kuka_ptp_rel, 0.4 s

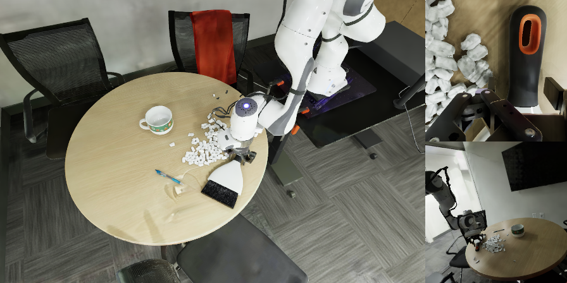R joints 18 40 0 -115 -1 153 -19, 555 190 17, -2 -1 -100, -61 80 1, 61. Camera 864 583 897, -24 -50 -83, -90 43 0

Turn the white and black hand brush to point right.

PTP_REL {A1 0.10, A2 -0.01, A3 -0.05, A4 -0.05, A5 0.08, A6 0.14, A7 -0.03}
GRIP(62.0)
